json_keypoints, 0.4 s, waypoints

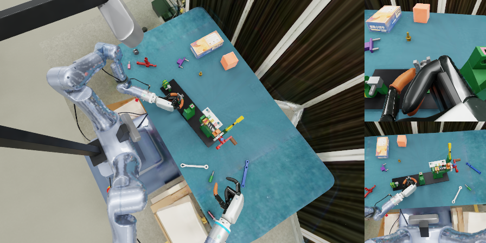R 302 -358 301, 10 100 0, 100 -10 0, 40, tips -39 90 119, -59 124 141, -43 77 79, -57 76 66, -73 78 56. L 369 105 94, 85 13 -51, 15 -99 0, 31, tips 14 93 121, 35 125 142, 30 83 80, 44 81 69, 59 84 56. Camera 197 -224 1051, 12 20 -97, 87 -50 0
{"right": {"points": [289.9, -477.3, 300.7, 271.7, -354.9, 301.1, 331.7, -360.8, 301.1], "thumb": [-39.0, 90.3, 118.9], "index": [-58.9, 124.2, 141.2], "middle": [-42.6, 77.1, 78.7], "ring": [-56.9, 76.2, 66.1], "little": [-72.6, 78.1, 56.4]}, "left": {"points": [266.8, 90.0, 154.6, 372.9, 80.0, 94.0, 365.5, 130.1, 94.1], "thumb": [13.7, 92.8, 120.9], "index": [34.8, 125.1, 141.7], "middle": [30.0, 83.4, 79.7], "ring": [44.4, 81.4, 69.3], "little": [58.5, 84.3, 56.3]}}

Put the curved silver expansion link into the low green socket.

{"right": {"points": [289.8, -477.2, 300.6, 270.7, -354.7, 300.8, 332.6, -360.9, 300.9], "thumb": [-38.6, 90.9, 118.1], "index": [-58.9, 123.5, 141.1]}, "left": {"points": [266.6, 90.2, 148.2, 370.6, 95.1, 87.7, 367.7, 114.9, 87.7], "thumb": [13.8, 92.7, 121.0], "index": [34.8, 124.9, 141.6]}}
